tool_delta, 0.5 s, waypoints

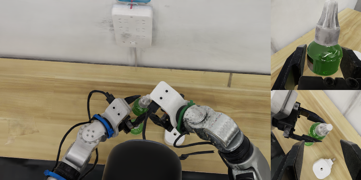R 53 969 240, -52 76 39, 61 1 79, 49. L 19 1053 266, 76 35 55, 59 0 -81, 43. Camera 1175, 0 96 28, 100 0 0

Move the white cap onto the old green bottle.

R500497524500500500499 L504498498502540500489
